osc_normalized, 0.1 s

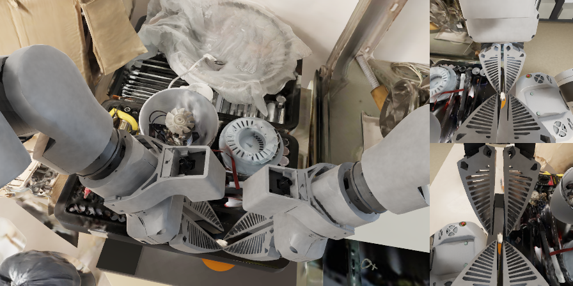R 419 -6 84, 8 44 -90, 98 -17 0, 8. L 423 28 112, -10 -54 -84, -98 18 0, 19. Camera 250 102 628, 54 -15 -83, -11 -99 11

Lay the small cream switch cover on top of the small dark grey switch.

[-0.002, -0.002, 0.000, 0.000, 0.000, 0.000, 0.93, -0.012, 0.001, -0.017, 0.002, 0.005, 0.001, 0.68]
